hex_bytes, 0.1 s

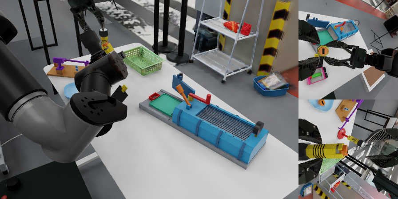R -135 500 953, 1 33 94, 87 -47 16, 34. L -194 410 1001, 53 62 -59, -85 40 -34, 32. Camera 722, 0 59 81, 100 0 0

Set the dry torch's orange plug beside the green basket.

800800800800800800FFF7CB80285C800800800A65
